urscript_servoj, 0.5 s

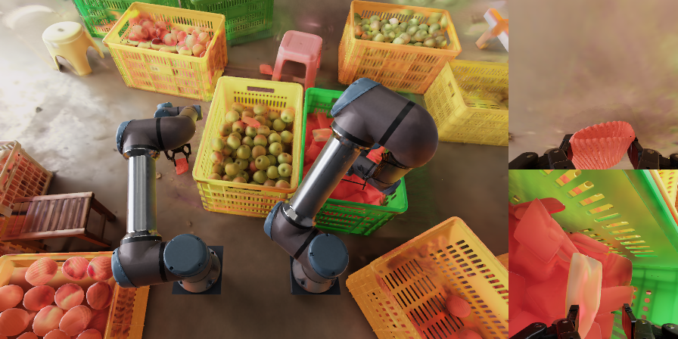R joints 48 -55 126 -188 -54 43, 610 -358 296, 67 18 -72, 70 19 69, 48. L joints 99 -9 48 -85 -97 -185, 596 395 28, -66 -22 -72, 29 -96 2, 61. Camera -187 24 1305, 51 -1 -86, 0 -100 2
servoj([0.8418, -0.9632, 2.1967, -3.2791, -0.9443, 0.7448]) # right
rq_move(114) # right
servoj([1.7194, -0.1611, 0.8313, -1.4895, -1.6870, -3.2241]) # left
rq_move(79) # left

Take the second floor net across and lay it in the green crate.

rq_move(115) # right
servoj([1.7194, -0.2066, 0.8638, -1.4749, -1.6869, -3.2241]) # left
rq_move(127) # left
